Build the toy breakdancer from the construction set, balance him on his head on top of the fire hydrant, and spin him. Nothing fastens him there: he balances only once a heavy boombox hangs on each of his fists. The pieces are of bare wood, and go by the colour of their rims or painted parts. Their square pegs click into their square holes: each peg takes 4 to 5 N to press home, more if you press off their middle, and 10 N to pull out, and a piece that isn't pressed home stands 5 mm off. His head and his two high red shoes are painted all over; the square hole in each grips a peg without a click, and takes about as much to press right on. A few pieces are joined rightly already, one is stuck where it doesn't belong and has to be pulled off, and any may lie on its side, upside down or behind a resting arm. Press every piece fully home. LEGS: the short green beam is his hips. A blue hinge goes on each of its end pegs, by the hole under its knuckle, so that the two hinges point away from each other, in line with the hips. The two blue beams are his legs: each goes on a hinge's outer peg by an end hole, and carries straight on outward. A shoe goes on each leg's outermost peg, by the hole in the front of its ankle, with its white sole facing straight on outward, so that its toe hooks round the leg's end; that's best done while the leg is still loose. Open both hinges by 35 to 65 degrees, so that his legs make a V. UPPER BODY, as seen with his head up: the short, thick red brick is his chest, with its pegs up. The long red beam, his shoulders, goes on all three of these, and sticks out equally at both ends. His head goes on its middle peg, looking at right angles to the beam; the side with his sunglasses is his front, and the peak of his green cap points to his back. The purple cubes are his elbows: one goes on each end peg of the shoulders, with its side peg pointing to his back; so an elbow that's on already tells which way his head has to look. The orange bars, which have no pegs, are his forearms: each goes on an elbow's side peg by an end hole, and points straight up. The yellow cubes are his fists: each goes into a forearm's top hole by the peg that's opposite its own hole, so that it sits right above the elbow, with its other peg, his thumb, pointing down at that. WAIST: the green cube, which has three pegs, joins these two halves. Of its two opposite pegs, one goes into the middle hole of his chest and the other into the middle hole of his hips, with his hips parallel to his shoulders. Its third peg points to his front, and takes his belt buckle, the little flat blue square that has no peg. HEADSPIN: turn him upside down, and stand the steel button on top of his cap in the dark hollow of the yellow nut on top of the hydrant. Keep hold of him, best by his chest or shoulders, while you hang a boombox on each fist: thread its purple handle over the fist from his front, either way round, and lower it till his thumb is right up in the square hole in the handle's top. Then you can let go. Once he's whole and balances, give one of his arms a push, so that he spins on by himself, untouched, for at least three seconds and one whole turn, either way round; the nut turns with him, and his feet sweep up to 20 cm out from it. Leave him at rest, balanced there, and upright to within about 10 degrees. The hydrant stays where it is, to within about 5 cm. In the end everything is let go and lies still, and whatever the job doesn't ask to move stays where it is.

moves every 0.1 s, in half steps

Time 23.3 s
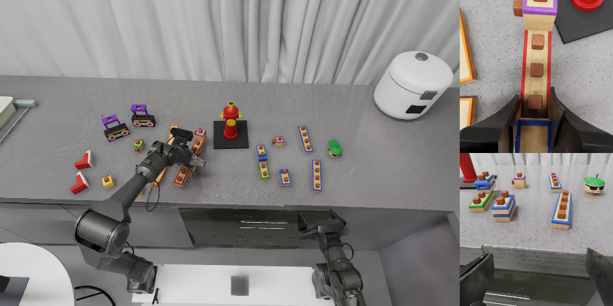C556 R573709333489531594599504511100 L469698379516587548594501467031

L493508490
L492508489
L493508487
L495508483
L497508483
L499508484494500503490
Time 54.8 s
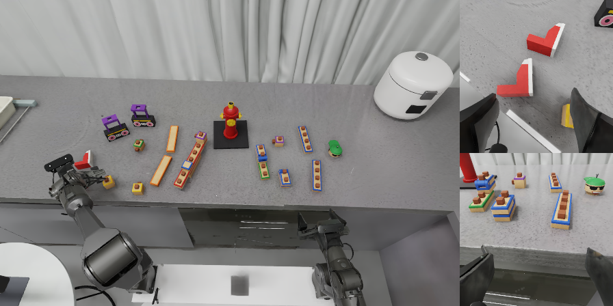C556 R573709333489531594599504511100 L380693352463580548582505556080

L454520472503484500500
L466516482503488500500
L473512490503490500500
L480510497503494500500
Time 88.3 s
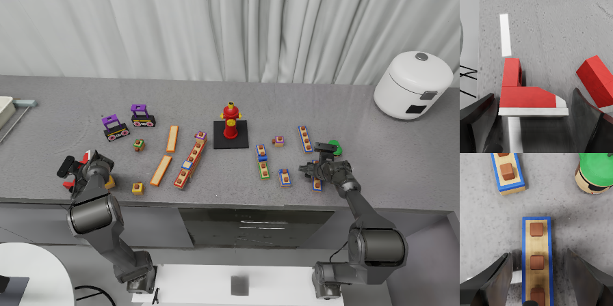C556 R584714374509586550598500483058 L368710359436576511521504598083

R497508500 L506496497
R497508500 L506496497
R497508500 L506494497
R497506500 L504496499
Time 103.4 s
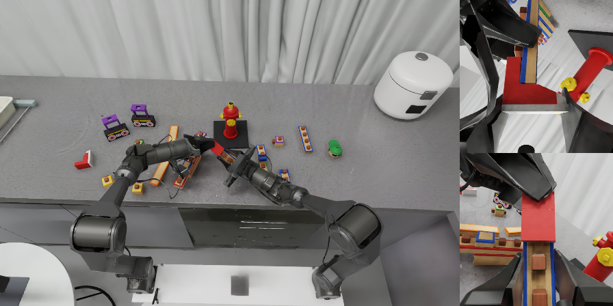C556 R495685373424512564558468575031 L485676374586524545449556565058

R493440487512498516490 L468536533498480507490
R493436487512500519490 L464540535501476507490
R493430487512500521490 L460544536501474507490
R495432486512500521490 L461544535498476510490
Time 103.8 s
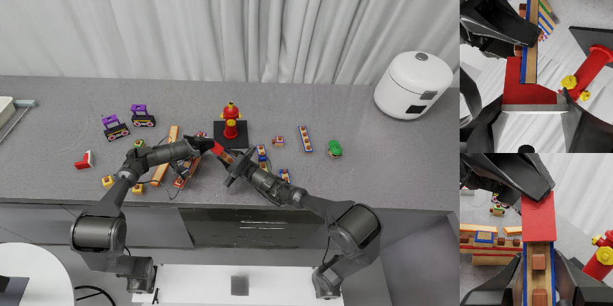C556 R495685373425512565559468574031 L485676375586521547450556566058

R493430484514498520490 L463542533497478511490
R493422484518494519490 L460544539493478515490
R492416483521492519490 L457548544491478517490
R492412483521492519490 L454552547490476518490
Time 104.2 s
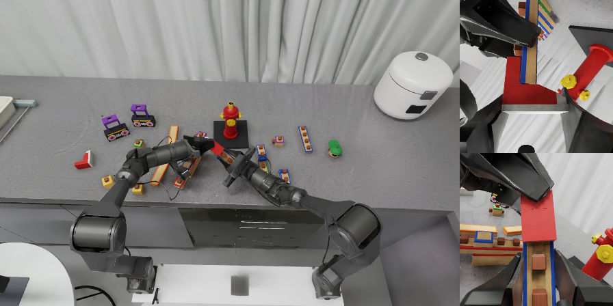C556 R495685373425512566560469574031 L485676375586520548450556566058

R493408484524492519490 L452552549490476521490
R493408484524492519490 L452552549490476521490
R493410484524492519490 L452552549491476520490
R492404483525492520490 L450556551491474520490
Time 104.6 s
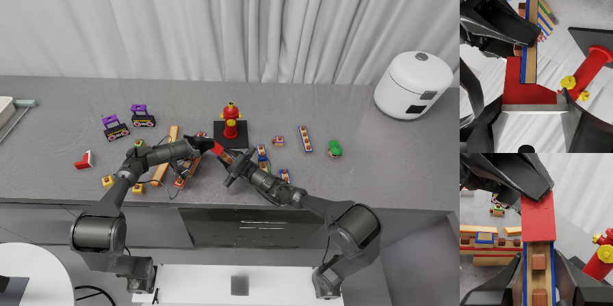C556 R495685373425512565560470574031 L485676375585522547450556566058

R492400483526492522490 L448560556491472520490
R492398483526492522490 L445562556491472520490
R493398481526492522490 L445562556491472520490
R493398481526492522490 L445560556491472520490
R492398480526492522490 L445560556491472520490
R492398480526492522490 L445560556491472520490
R492398480526492522490 L445560556491472520490
R492398480528492520490 L445560556491472520490
R492398480528492520490 L445560556491472520490
R492398480526492522490 L445560556491472520490
R493418484522492517490 L458546540493478515490
R495436486518494513490 L467534529496482513490
R496446490515494510490 L474526522496486510490
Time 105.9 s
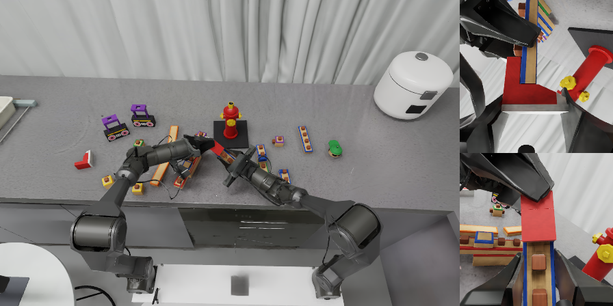C556 R495685374425512565560470574031 L485676375586522547450556565058

R496450490515496510490 L478522518497488508490
R497458491514496509490 L483518514496490507490
R497464491511496506490 L487514510497492506490
R497468491511496506490 L490510507497492506490
R497474494510496504490 L493506504499494504490
R499478496508498503490 L494504500499496504490
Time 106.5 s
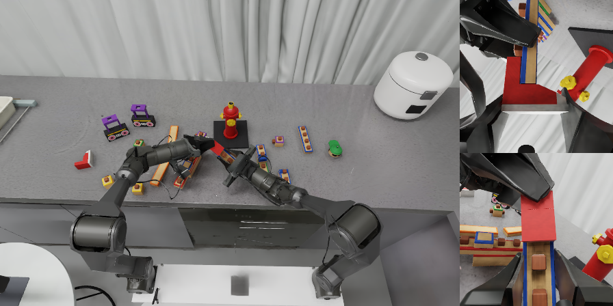C556 R495685374425512565560470574031 L485676375586522547450556565058

R497484494507498502490 L497502497500498503490
R499488496507498502490 L500498494499500501490
R499490496 L502496493
R499490496 L502496493
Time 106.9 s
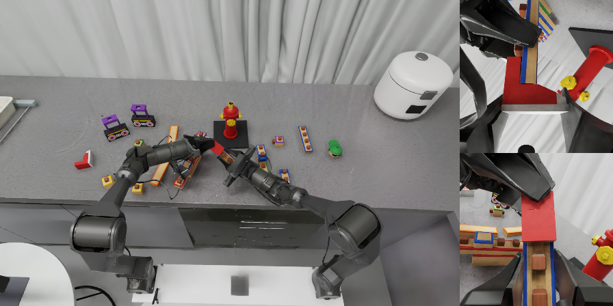C556 R495685374425511565559468574031 L485676375586522547450557565058

R499490496 L500498494
R499492496
R500492497
R499492496
R499492496
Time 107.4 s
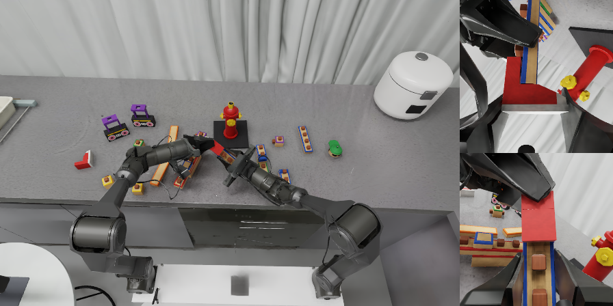C556 R494685374425511565559468574031 L485676375585522547450557565058

R499492496
R501494496
R500494497
R500494497
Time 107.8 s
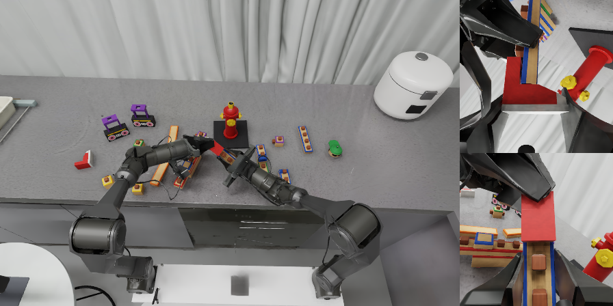C556 R494685373424510565559467574031 L485675374585523547449557565058

R500494497
R500494497
R500496497
R500494497
R500494497
R500494497
R500494497
R500494497
R500496497
R500494497
R501494499
R500494500
R500494500
R499494499
R500494497
R501500499497500500490 L501496501501500499490
R503506500 L501492499
R504512501496500499490 L501490499503500497490
R504516501496500496490 L501486499
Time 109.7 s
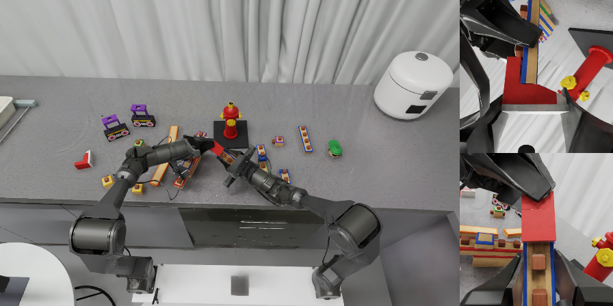C556 R494685373424510565559468574031 L485676374585523547449556565058

R504520501494502494490 L503484497504500496490
R504520501494502494525 L503484497
R504520501494502494525 L503484497
R504520501494502494520 L503484497
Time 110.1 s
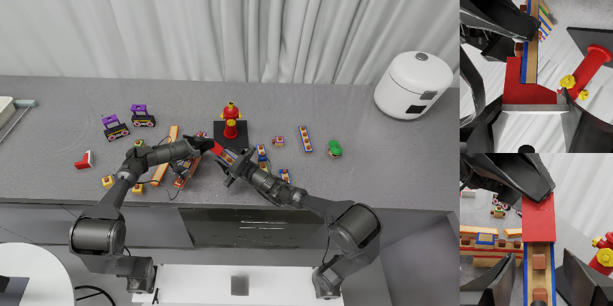C556 R494685373424510564559468574053 L485676374585523548448555565058

R504520501494502494500 L504484496500502494490
R504520501494502494500 L504484496500502494490
R504520501494502494500 L504482496502502493490
R504518501496500496500 L504482496502502493490
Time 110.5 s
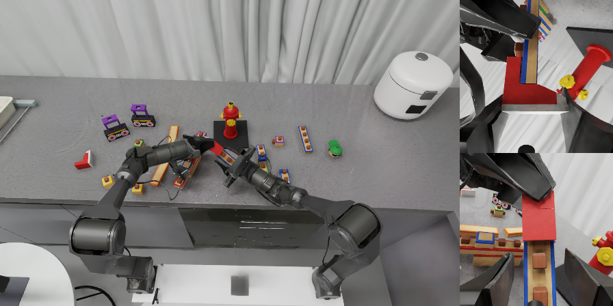C556 R494685373424511565559468574054 L485676374585523548448555565058

R504516501 L506484494500502494490
R501512501 L504482496500502494490
R503510503 L504482496502502493490
R503510503 L504482496502502493490
R503510503 L504482496500502494490
R503510503 L504484496500502494490
R503510503 L504482496500502494490
R503510503 L504482496500502494490
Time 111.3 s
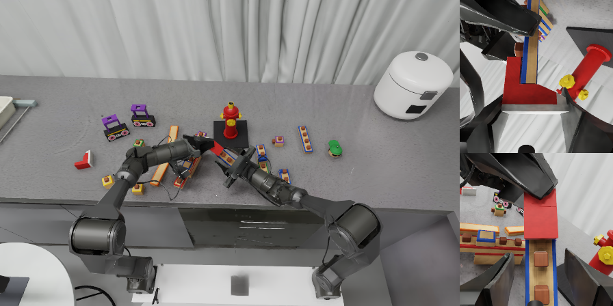C556 R494686373424512564558468575054 L485676374585523548448555565058

R503510503 L504482496500502494490
R503508503 L504482496502502493490
R503504503 L504482496502502493490
L504484496500502494490
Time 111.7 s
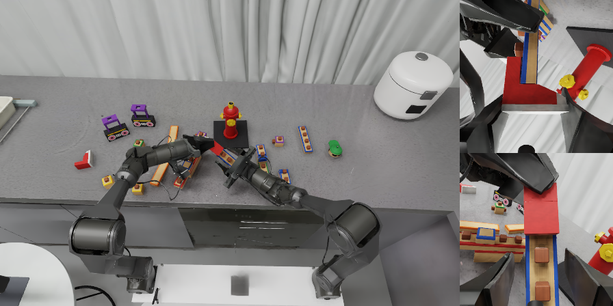C556 R495687373424513564558468575054 L485676375585523548448555565058

L504484496500502494490
L504484496500502494490
L504484496500502494490
L504484496500502494490
L504484496500502494490
L504484496501502496490
L504486496
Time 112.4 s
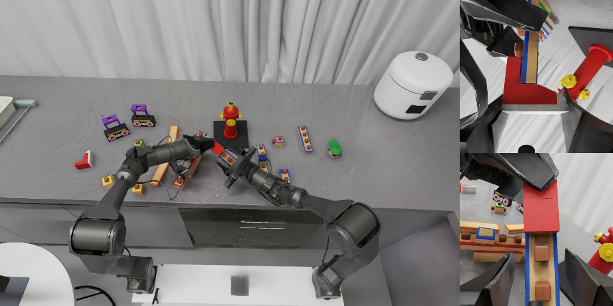C556 R495687373424513564558468575054 L485675374585522548449556565058

L503490497
L503492497
L501492499
L501494499
L501494499
L501494499
L501494499
L501494499
R529496475 L501494499
R559492452499502499500 L501494499
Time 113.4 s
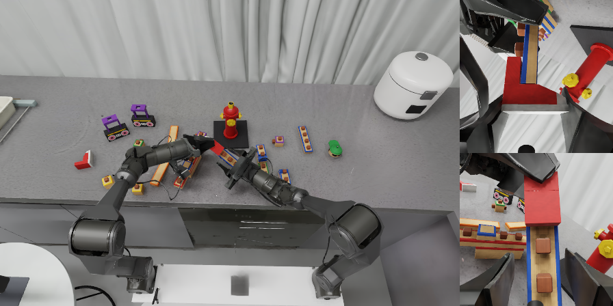C556 R497688371425514564558468575054 L485674374585522548449556566058

R609478478500518494500 L504494499503502500490
R644464517502536493500 L506496497504504501490
R634468538502540493500 L527486482517516512490
R607480536499534493500 L546476467531528523490
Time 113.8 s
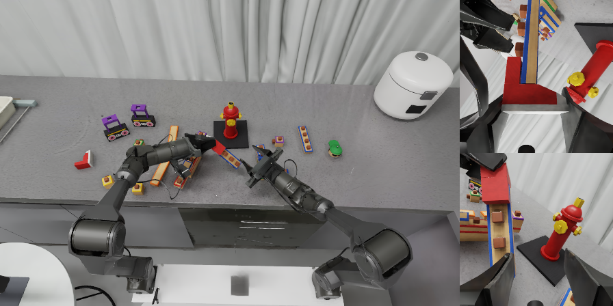C556 R518682373437515576569465564054 L488672373587521545451552570058

R583490528497528494500 L556472454540536533490
R572492525497526494500 L555474450546538536490
R563494520496522496500 L550476451547536538490
R555496517497520497500 L546476456550534538490
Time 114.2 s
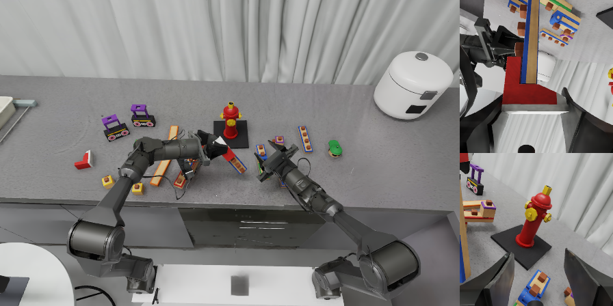C556 R530680377448518584576463554054 L497666365591528530463525589058

R538498511497514497500 L540476458552532536490
R522502509499508499500 L536474462555530534490
R511504506 L530472465556528532490
R506504503 L527470471557526531490
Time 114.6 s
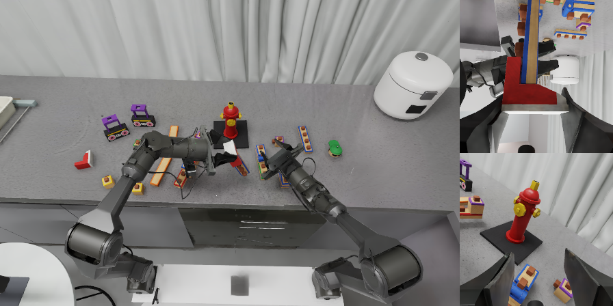C556 R534679378452518586578463551054 L503660357591537518482495598058

R503504503 L523468475562524529490
R503504503 L520464481563522528490
R510502504499504499500 L516460485566520525490
R518500505499506499500 L514454489567516524490
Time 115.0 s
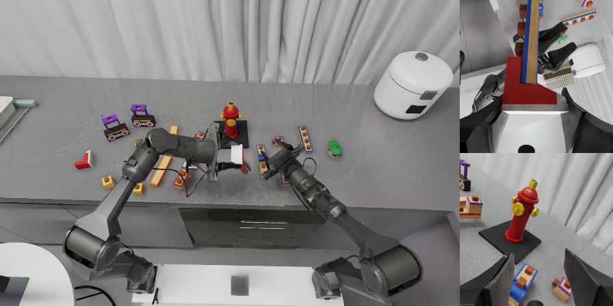C556 R535679378453518587578463550054 L508653350589545512504465594058

R521500505497508497500 L511450492569514522490
R521500505497508497500 L510444496572514520490
R532498508497512497500 L508458506572512523490
R545494509497516497500 L508474517570510527490
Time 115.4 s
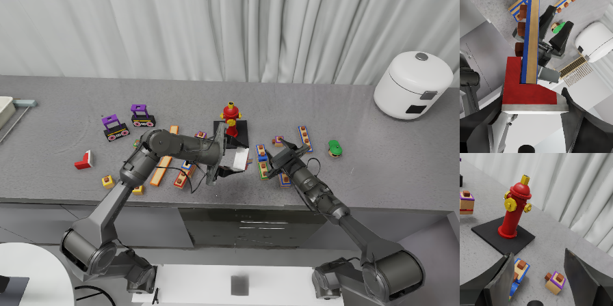C556 R539679379458520589580462546054 L510646344584552514524440576058

R562492510496522496500 L509528538560506539490
R569490508494524494500 L510572557553500549490
R569490506493524493500 L510612574546498556490
R568488504492524494500 L510634582541498560490
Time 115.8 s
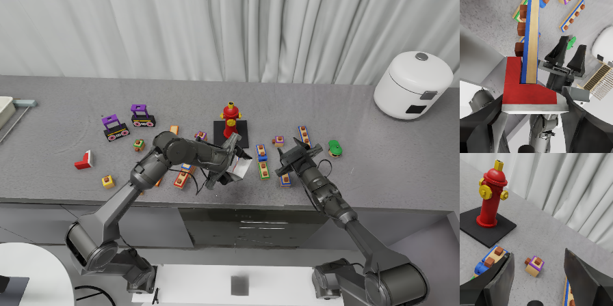C556 R551677379471524593584461537054 L511657344568571518549438561058

R565486501493524496500 L507634582541498560490
R565486498493524496500 L507626579546502559490
R564488494493524496500 L504610576551508556490
R561488491492522494500 L503598572554514553490
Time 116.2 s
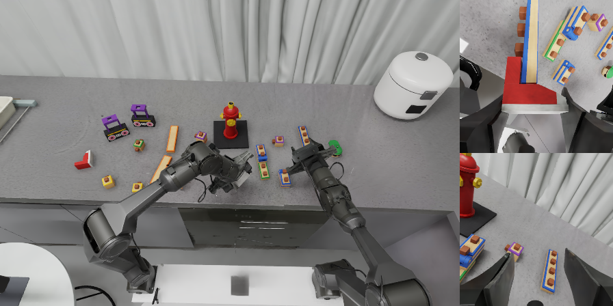C556 R562675378483528595588460527054 L511678348541588524571452551058

R560488490492518497500 L506584569558520552490
R540492495494512497500 L509546561549516533490
R518496502497506497500 L509514555539512518490
R503500506 L509492550532508505490
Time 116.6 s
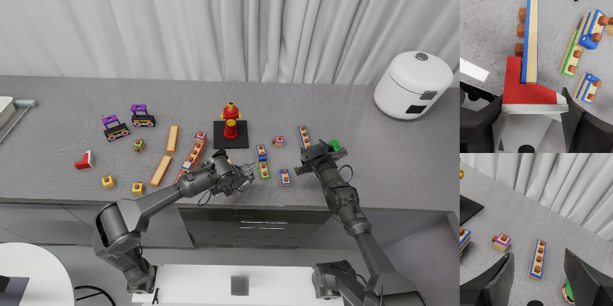C556 R569674376490530595589460522054 L512687350526591531583462542058

R498498507 L509486547528508501490
R498498507 L509486547528508501490
R498498507 L509486547528508501490
R500498508 L509486547527506499490
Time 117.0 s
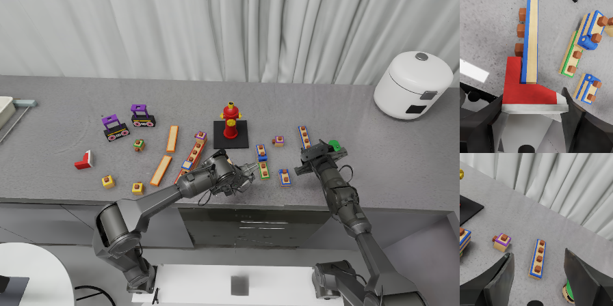C556 R569674376490530595589461522054 L512687350526591532583462542058

R500498508 L509486547527508499490
R498502507 L508486545528508501490
R500504506 L508486545528508501490
R500504506 L508488545527506499490
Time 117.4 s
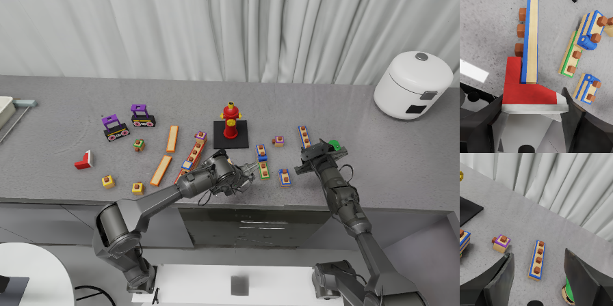C556 R569673376490530595589461522054 L512687350526591532582462541058

R500504506 L508488545527508499490
R500504506 L508486545528508501490
R500504506 L508486545527508502490
R500504506 L508486545525506500490
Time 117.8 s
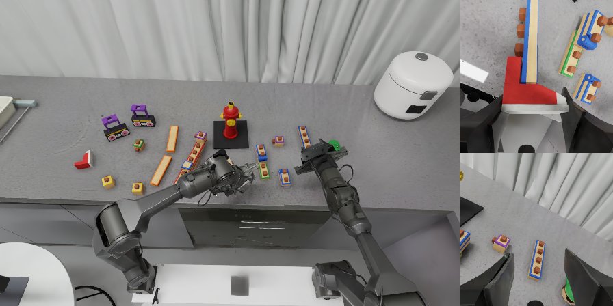C556 R569673376490530595589461522054 L512687350526591532582462541058

R500504506 L508486545525506500490
R500504506 L508484545527506499490
R500504506 L508484545528506501490
R499504504 L508484545528508501490
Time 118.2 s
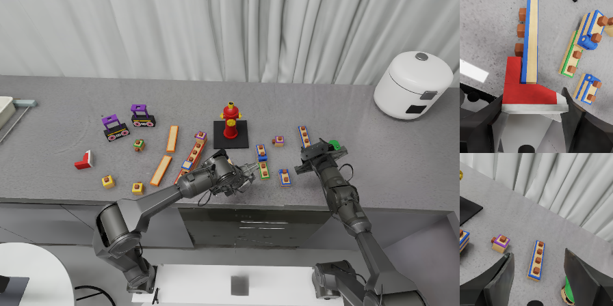C556 R569673376490530595589460522054 L512687350526591532582462542058

R499504501 L508484545528508501490
L508484545527508502490
L508484545525508500490
L508484545527508499490
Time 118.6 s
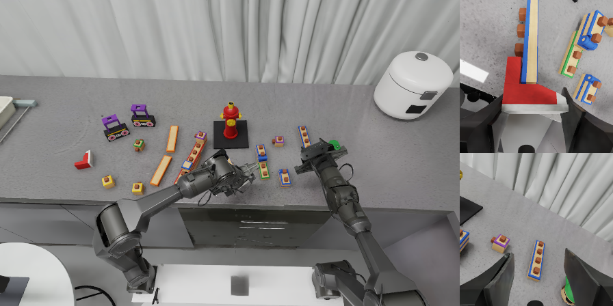C556 R569674376490530595589460522054 L512688350526591532582462542058

L508484545528508501490
L508484545528508501490
L508484545525508500490
L505490534520506500490
L501496513508502500490
L500500503501500501490
L500496511506502500490
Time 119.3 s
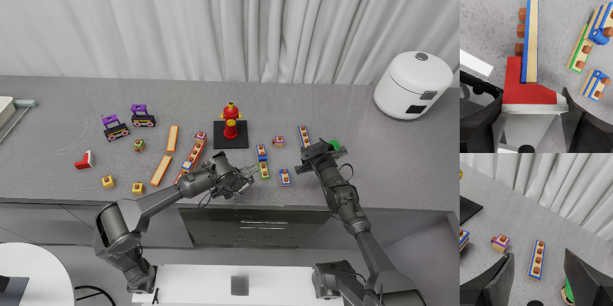C556 R569674377490530595589460522054 L511689347525593525582466546058

L505490526516504499490
L506486538523504498490
L506486541524504499490
L506486541524504499490
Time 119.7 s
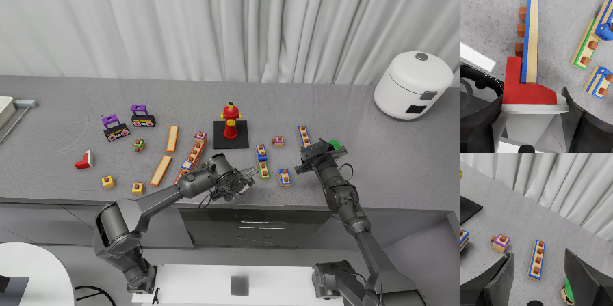C556 R569674377490530595589460522054 L511689346525594523582467547058

L506486541524504499490
L505486543524506499490
L505486543524506499490
L505486543524506499490
L505486543524504499490
L505486543524504499490
L505486543524504499490
L505486543524506499490
L505486543524506499490
L505486543524506499490
L505486543524504499490
L505486543524504499490
L505486540523504498490
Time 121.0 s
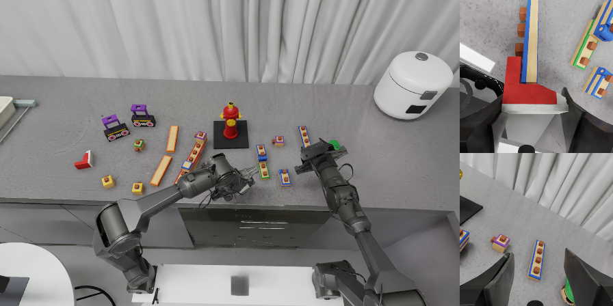C556 R569674377490530595589460522054 L511689346525594524582466547058

L505486540521504499490
L504486538521504499490
L504486538521504499490
L504488538521504499490
L504488538521504499490
L504486538521504499490
L504486538521504499490
L504486538521504499490
L504488538521504499490
L504486538521504499490
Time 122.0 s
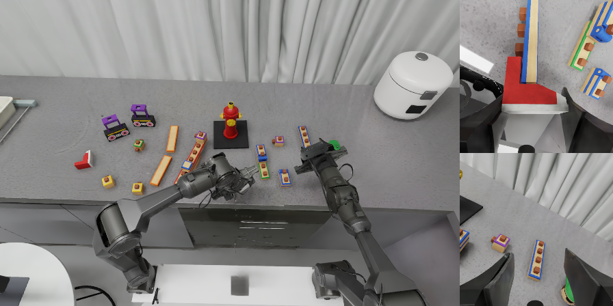C556 R569674376490531595589460522054 L512689347526593525582465546058

L504488533518504499490
L502490528517504500490
L502490528517504500490
L502490528517504500490
L502490528517504500490
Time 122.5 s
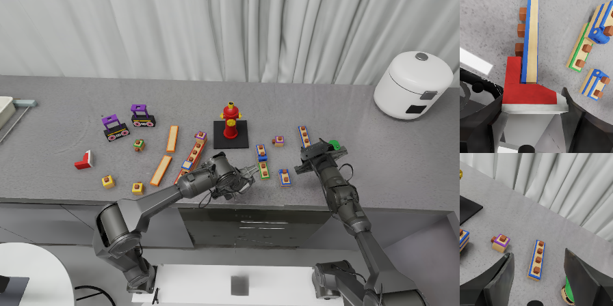C556 R569674376490531595589460522054 L512689348526593527582464545058

L502490528516504499490
L501492521511504500490
L501494518511504500490
L500494517510502502490
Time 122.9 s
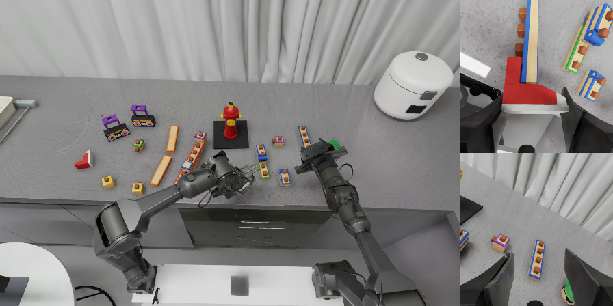C556 R569674376490531595589460522054 L512688348526592528582463544058

L500494517510502502490
L500494517510502502490
L500494517510502502490
L500494517510502502490
L500496517508502500490
L503496514508502500490
L503496509506502500490
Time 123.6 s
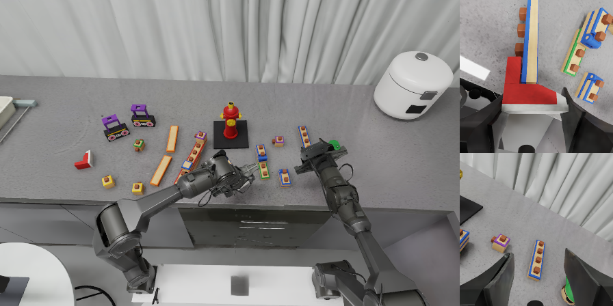C556 R569674376490531595589460522054 L512688350526592530582463543058

L501498507
L501498507
L503498506
L503498506
L503498506
L503498506
L503498506
L503498506
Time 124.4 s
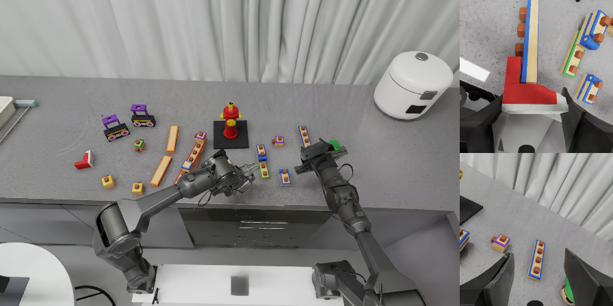C556 R569674376490531595589460522054 L512688350526591531582462543058

L501500504
hold
hold
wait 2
L496502499506502506490
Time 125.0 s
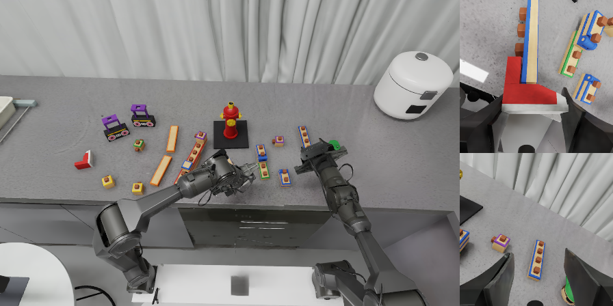C556 R569674376490531595589460522054 L512687350526591532582462541058

L492504497511504512490
L487504496519508520490
L483504494524508524490
L486512503526508527490
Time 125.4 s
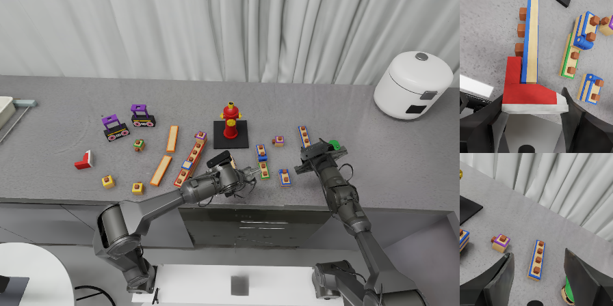C556 R569674376490531595589460522054 L512687350520589541588465531058

L490518513528510529490
L498528524529512527490
L507534530528514529490
L514538531529518527490
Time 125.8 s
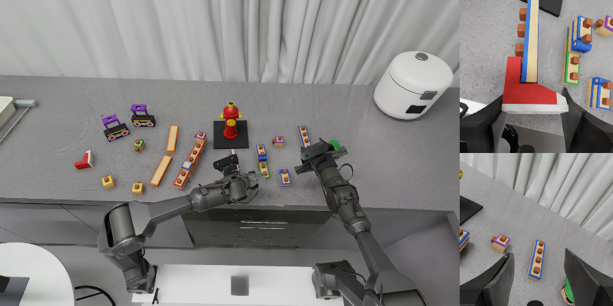C556 R569674376490531595589460522054 L514691352513584552595474519058

L516536529529520527490
L517534526529522527490
L519530523529522527490
L515532519524520527490
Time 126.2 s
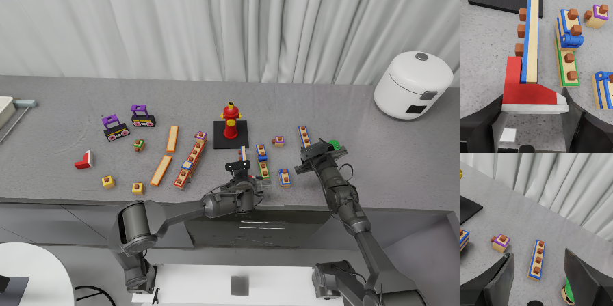C556 R569674376490531595589460522054 L520697355511578562599485502058

L511534514519516526490
L500540511511510523490
L490542507505504520490
L484534504503500517490
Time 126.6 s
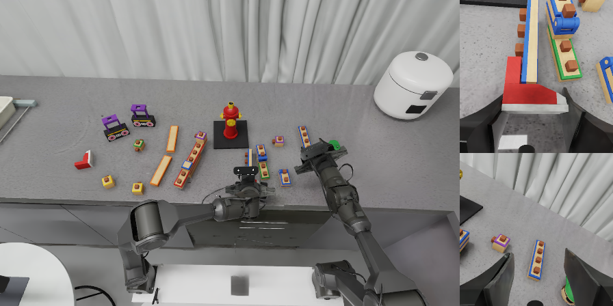C556 R569674376490531595589460522054 L523705356509577563600493494058

L482526504503498517490
L480514505504496513490
L480506505505496511490
L480498505506496509490
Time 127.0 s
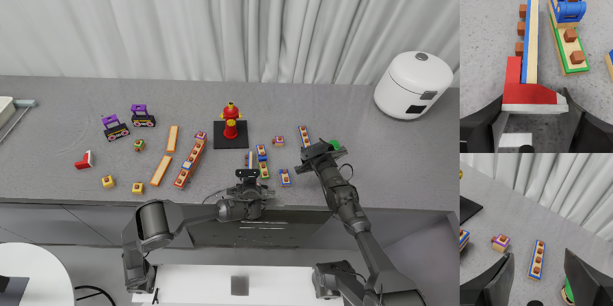C556 R569674376490531595589460522054 L523708355507578562600496494058

L479494507506496509490
L479492507506496509490
L479492507506496509490
L479492507506496509490
L479492507506496509490
L479492507506496509490
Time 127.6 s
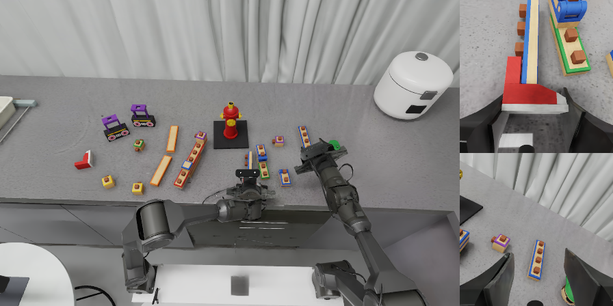C556 R569674376490531595589460522054 L523708356506578563600497494058

L480492505504496507490
L484494504504498504490
L490496501
L493496501
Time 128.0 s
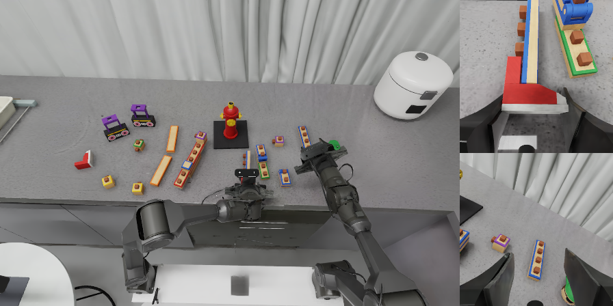C556 R569674376490531595589460522054 L522708356504577564600500494058

L494494500
L494494500
L494494500
L494494500
L494494500
L496494499
L497494500
L497494500
